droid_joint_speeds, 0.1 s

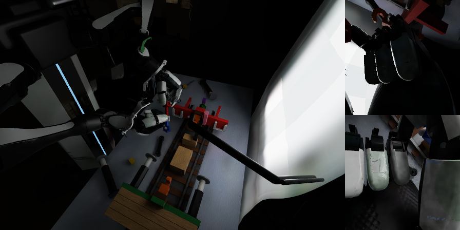R joints -25 -67 40 149 28 -14, 377 69 169, 95 29 -7, 19 -42 89, 20, tips 39 92 67, 40 46 71, 23 74 8, 39 72 -5, 53 72 -17. L joints 20 -39 19 67 67 -99, 358 125 205, 63 -76 -16, 61 61 -51, 22, tips 28 -97 73, 31 -48 73, 20 -74 9, 32 -73 -5, 47 -73 -20. Camera 619 -317 679, -32 60 -73, 88 47 0

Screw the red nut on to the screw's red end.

[0.00, 0.00, 0.00, 0.00, 0.00, 0.00, 1.00, 0.000, 0.000, 0.000, 0.000, 0.000, 0.000, 0.000, 0.000, 0.000, 0.000, 0.000, 0.000, 0.000, 0.000, 0.000, 0.00, 0.01, -0.01, 0.02, 0.02, -0.03, 1.00, 0.000, 0.000, 0.000, 0.000, 0.000, 0.000, 0.000, 0.000, 0.000, 0.000, 0.000, 0.000, 0.000, 0.000, 0.000]
